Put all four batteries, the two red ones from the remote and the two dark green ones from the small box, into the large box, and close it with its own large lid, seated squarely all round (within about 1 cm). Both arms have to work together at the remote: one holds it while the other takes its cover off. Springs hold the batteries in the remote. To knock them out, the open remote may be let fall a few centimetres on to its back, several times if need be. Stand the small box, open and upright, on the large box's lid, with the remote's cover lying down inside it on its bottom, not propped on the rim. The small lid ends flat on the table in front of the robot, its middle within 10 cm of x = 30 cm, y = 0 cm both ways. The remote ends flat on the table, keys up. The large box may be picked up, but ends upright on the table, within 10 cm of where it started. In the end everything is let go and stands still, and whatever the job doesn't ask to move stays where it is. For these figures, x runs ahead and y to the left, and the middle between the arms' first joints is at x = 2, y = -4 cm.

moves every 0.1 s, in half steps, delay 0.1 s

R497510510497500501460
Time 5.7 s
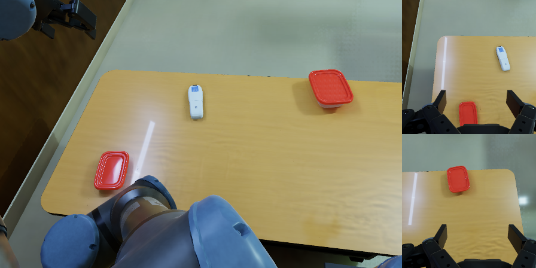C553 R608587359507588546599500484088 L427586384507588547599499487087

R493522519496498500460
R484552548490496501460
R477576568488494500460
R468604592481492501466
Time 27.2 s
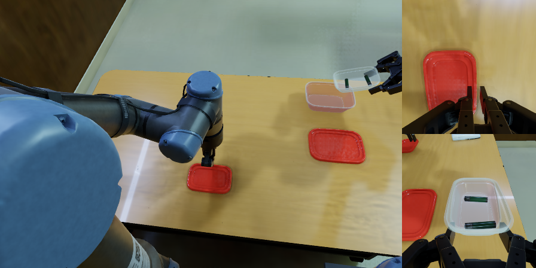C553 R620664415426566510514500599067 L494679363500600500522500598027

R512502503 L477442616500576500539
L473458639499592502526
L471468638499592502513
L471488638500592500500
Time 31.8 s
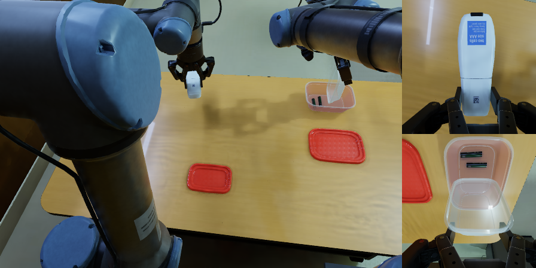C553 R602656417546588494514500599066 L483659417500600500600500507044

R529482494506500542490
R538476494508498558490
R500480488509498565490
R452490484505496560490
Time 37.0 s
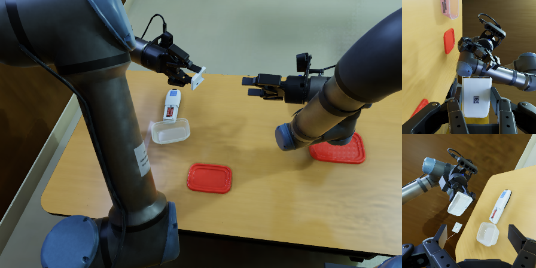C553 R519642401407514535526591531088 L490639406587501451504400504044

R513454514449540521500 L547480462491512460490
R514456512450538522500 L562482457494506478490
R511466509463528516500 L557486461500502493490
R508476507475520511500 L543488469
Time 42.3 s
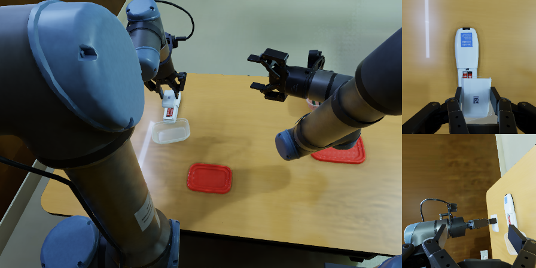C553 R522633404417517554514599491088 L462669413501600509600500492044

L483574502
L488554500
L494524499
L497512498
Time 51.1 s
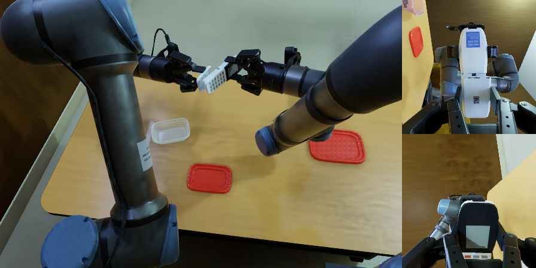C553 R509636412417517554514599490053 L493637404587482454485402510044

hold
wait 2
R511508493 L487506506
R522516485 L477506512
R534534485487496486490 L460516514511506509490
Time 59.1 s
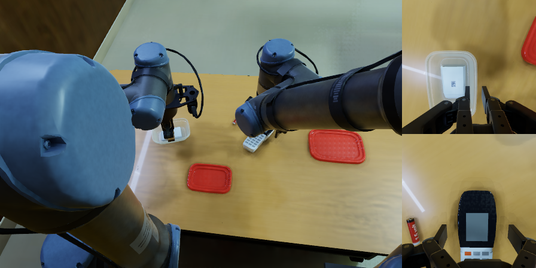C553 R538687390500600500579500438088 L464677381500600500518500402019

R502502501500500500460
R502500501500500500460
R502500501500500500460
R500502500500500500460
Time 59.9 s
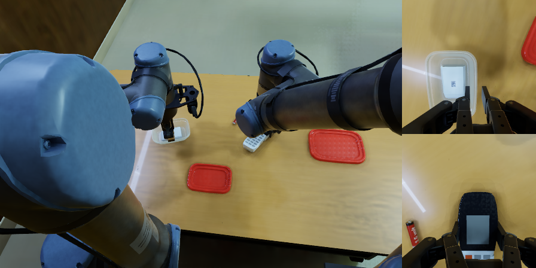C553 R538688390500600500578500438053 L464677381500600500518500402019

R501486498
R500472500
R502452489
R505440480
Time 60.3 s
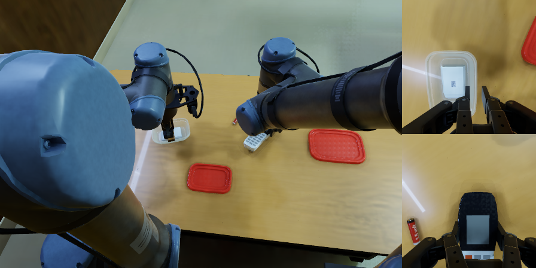C553 R538685389500600500578500438053 L464677381500600500518500402019

R519452430
R533470390
R539484372
R534482386
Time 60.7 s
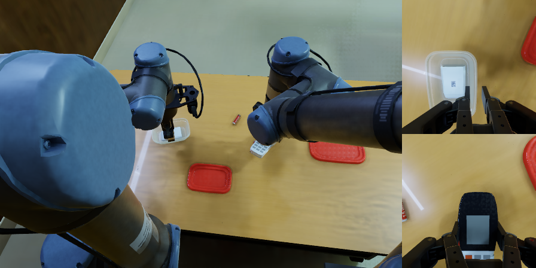C553 R544677372500600500578500438053 L464677381500600500518500402019

R523488421
R515492446
R506496478
R501496491
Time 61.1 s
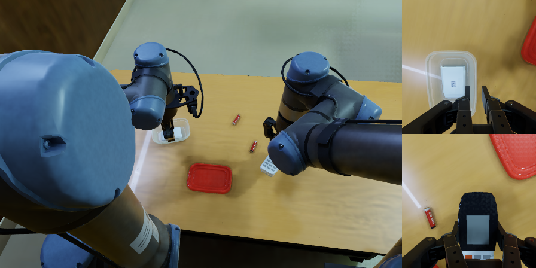C553 R547675361500600500578500438053 L464677381500600500518500402019

R499498502
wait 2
R499512502
R499526502
R500546500
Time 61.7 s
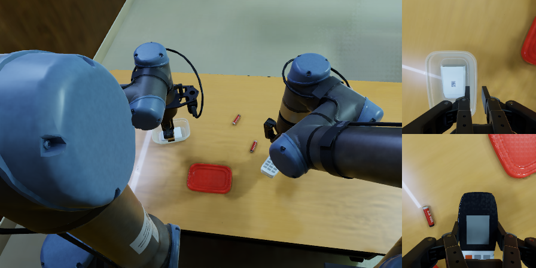C553 R547676361500600500578500438053 L464677381500600500518500402019

R501556498
R501554498
R501544498
R501524498
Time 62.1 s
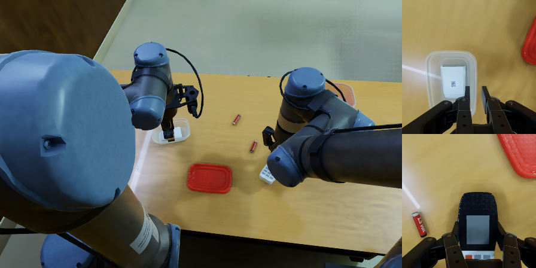C553 R547685361500600500578500438053 L464677381500600500518500402019

R501510498
R500500500500500500518
R500500500500500500518
R500500500500500500518
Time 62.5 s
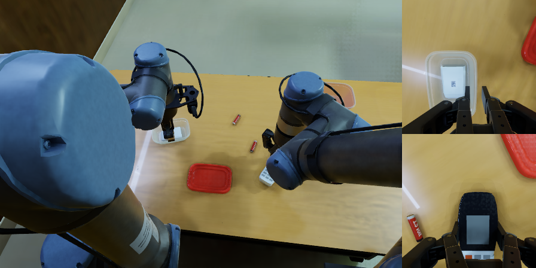C553 R547687361500600500578500438056 L464677381500600500518500402019

R500500500500500500511
R500486500
R500470500
R495440504500498500472
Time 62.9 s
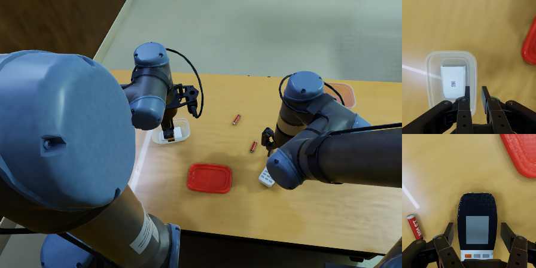C553 R547685361500600500578500438070 L464677381500600500518500402019

R492420507500498500472
R450444536500482500474
R412480565502468501490
R396516576500462500500
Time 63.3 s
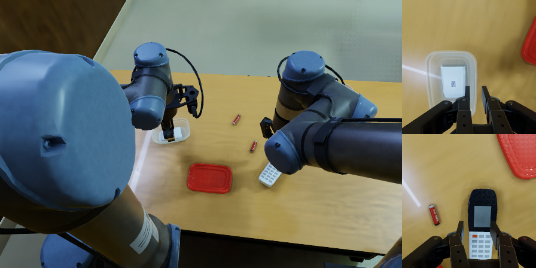C553 R542675365500600500582500443042 L464677381500600500518500402019

R411520566500468500500
R449530537500482500500
R478534515500492500500
R498524499
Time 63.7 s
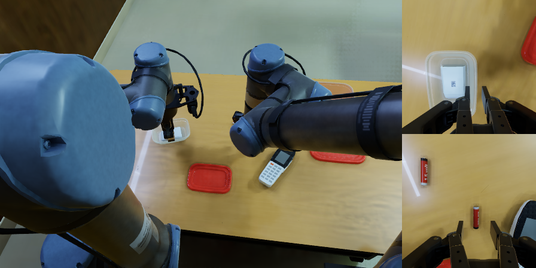C553 R528679375500600500591500458042 L464677381500600500518500402019

R499512497
R500502500
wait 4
R502512501500504500500
R502524501500506500500
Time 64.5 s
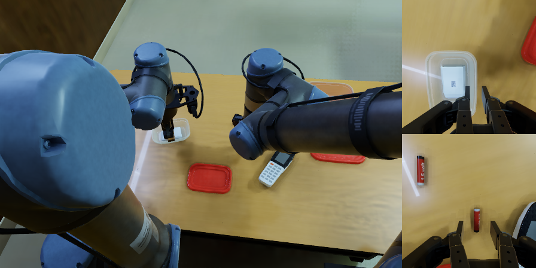C553 R528682375500600500591500458042 L464677381500600500518500402019

R503534499500506500500
R504534498
R504522498
R501510498
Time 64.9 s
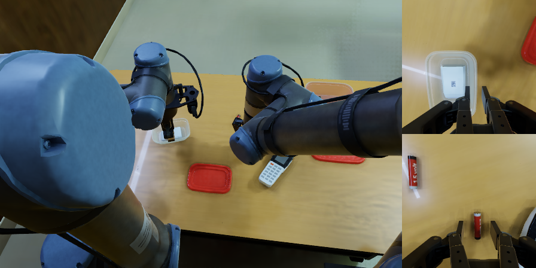C553 R528687375500600500590500456042 L464677381500600500518500402019

R500500500500500500460
R500500500500500500460
R501500498500500500460
R501500498500500500476
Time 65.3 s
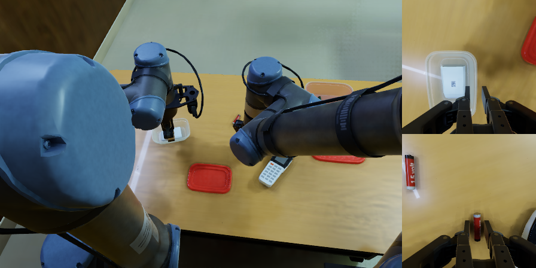C553 R528688375500600500590500456017 L464677381500600500518500402019

R501500498500500500491
R500500500500500500491
R500488500500500500491
R500474500
R502442504500502500491
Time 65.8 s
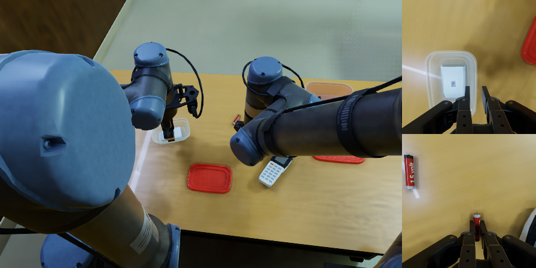C553 R528686375500600500590500456009 L464677381500600500518500402019

R504420505500504500491
R538424526500524500491
R568444546500542500491
R603472569500562500491
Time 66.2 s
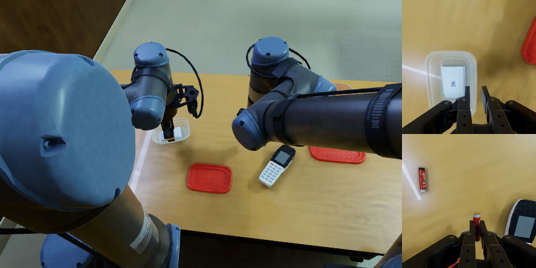C553 R534674379500600500583500444009 L464677381500600500518500402019

R615486578502568501491
R626498582500574500491
R626498582500576500491
R626498582500576500491
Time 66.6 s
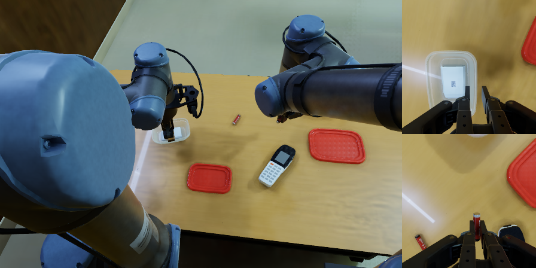C553 R553672391500600500555500417009 L464677381500600500518500402019

R626500582500574500491
R624500581500574500491
R624500581500574500491
R610498573500566500491
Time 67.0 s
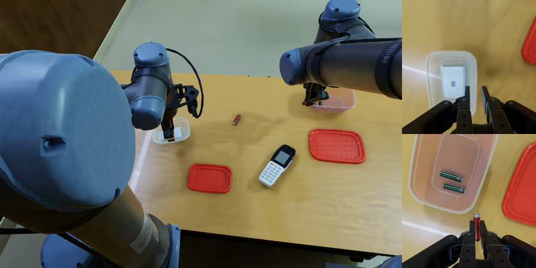C553 R579671408500600500504500400010 L464677381500600500518500402019

R598500563500558500491
R566500542500538500491
R544502528500526500491
R518500513498510499491
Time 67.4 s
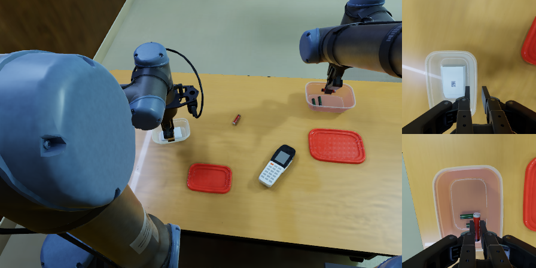C553 R592671417500600500477500403010 L464677381500600500518500402019

R509500505
hold
hold
hold
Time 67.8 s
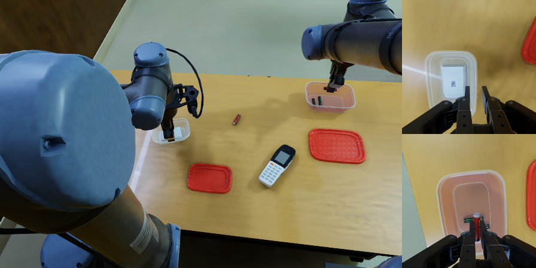C553 R594671418500600500474500403010 L464677381500600500518500402019

R508512502500494500491
R515524502500490500491
R525550501500484500491
R529566498500480500491
R521562500500486500491
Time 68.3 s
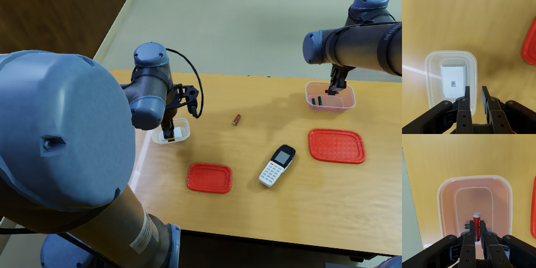C553 R597677418500600500481500402010 L464677381500600500518500402019

R509548501
R500524500
R501512498
R501502498500500500514
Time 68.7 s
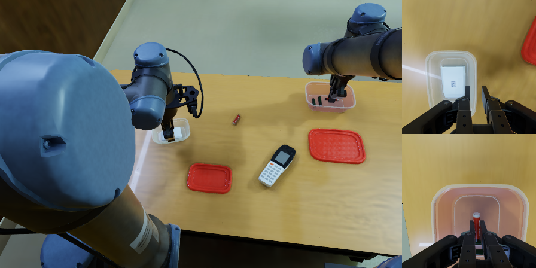C553 R599684418500600500485500401010 L464677381500600500518500402019

R501502498500500500509
R501500498500500500509
R500500500
R500484500
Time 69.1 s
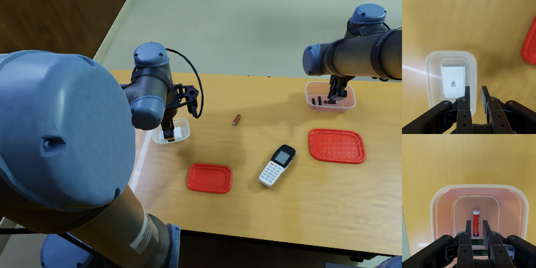C553 R599684418500600500485500401018 L464677381500600500518500402019

R500470500
R487438499500494500524
R476418498500490500524
R419436488502468501522
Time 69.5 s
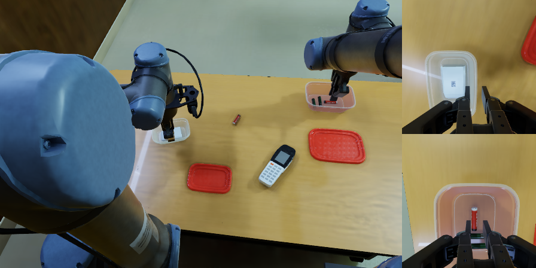C553 R598678417500600499487499401026 L464677381500600500518500402019

R373470480502448501509
R336498472500434500500
R338498473500434500500
R337500471500434500500
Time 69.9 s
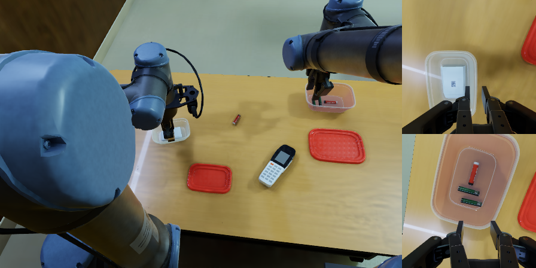C553 R575672414500600500519500402042 L464677381500600500518500402019

R337498471502434501500
R337498471500434500500
R337500471500434500500
R339500472500434500500
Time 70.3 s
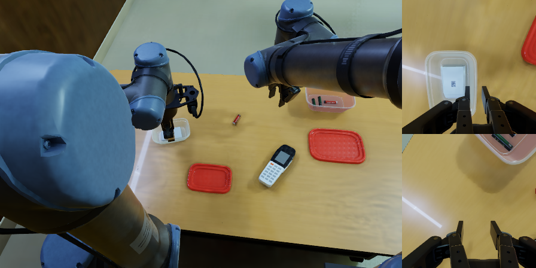C553 R546672408500600500557500418042 L464677381500600500518500402019

R339502472500434500500
R380522479500450500500
R417546484500466500500
R466554494500486500500
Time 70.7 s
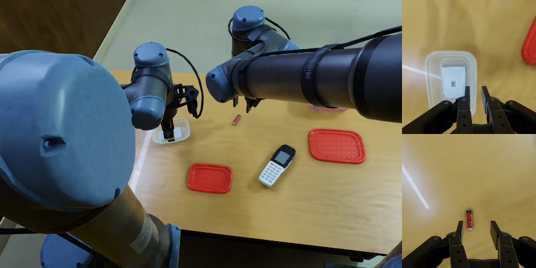C553 R519676404500600500584500446042 L464677381500600500518500402019

R484548495
R500526500
R501512498
hold
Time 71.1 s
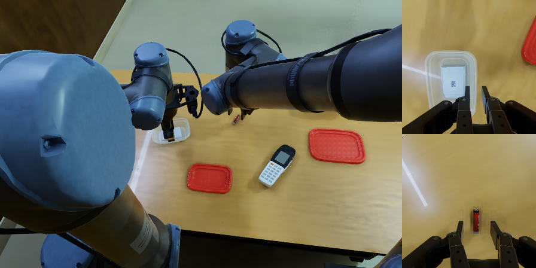C553 R517682403500600500586500448042 L464677381500600500518500402019

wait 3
R498512499
R496526495
R498534496
R498534496
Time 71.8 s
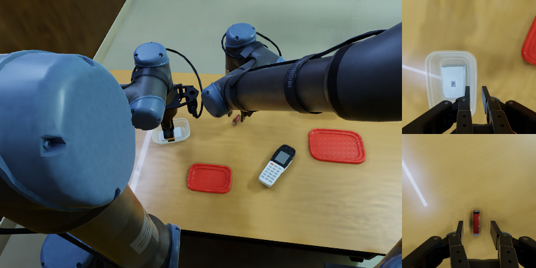C553 R517684403500600500586500448042 L464677381500600500518500402019

R500520500
R501510498
R500502500500500500460
R500502500500500500460
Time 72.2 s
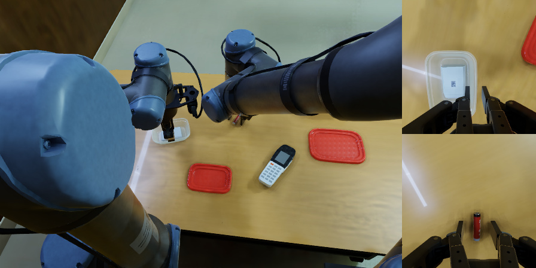C553 R517688403500600500586500448040 L464677381500600500518500402019

R498500499500500500460
R498500499500500500476
R500500500500500500491
R500500500500500500491
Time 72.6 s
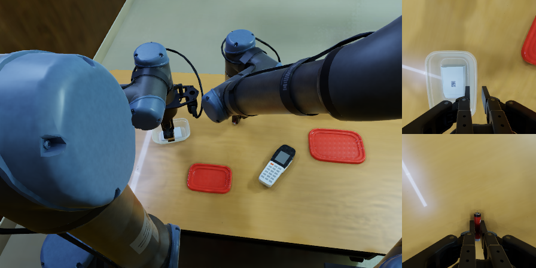C553 R517688403500600500586500448010 L464677381500600500518500402019

R500488500500500500491
R500474500
R503440502500502500491
R507416504502504501491
R547422511502522501491
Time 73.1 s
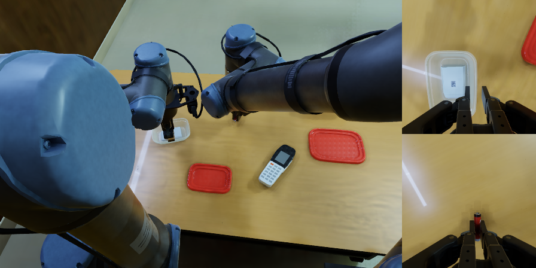C553 R517679403501600500585499447010 L464677381500600500518500402019

R584442518502536501491
R627472527500554500491
R641486528500558500491
R651498530500564500491
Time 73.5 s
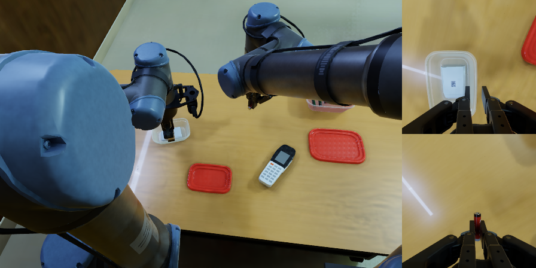C553 R537672407500600500566500425010 L464677381500600500518500402019

R649496530500564500491
R649496530500564500491
R649496530500564500491
R649496530502562501491
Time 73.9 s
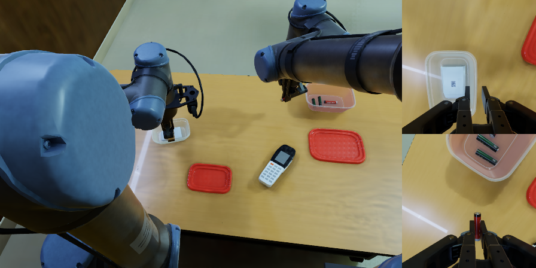C553 R564672412500600500531500405010 L464677381500600500518500402019

R650498531502564501491
R634498528500556500491
R615498525500550500491
R578498517500532500491
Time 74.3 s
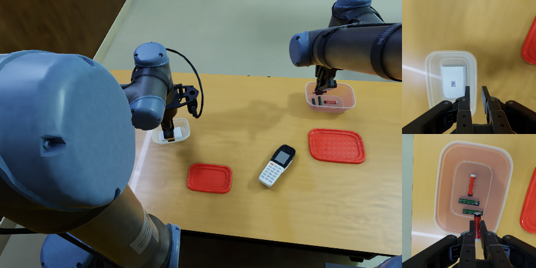C553 R587672416500600500499500400010 L464677381500600500518500402019

R554498510500522500491
R522500506500510500491
R510500503
hold
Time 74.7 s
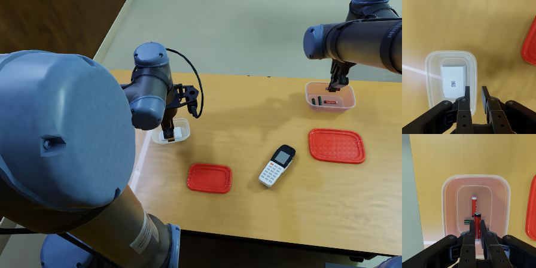C553 R595671418500600500485500401010 L464677381500600500518500402019

hold
hold
R507512500
R512524500
R517548498
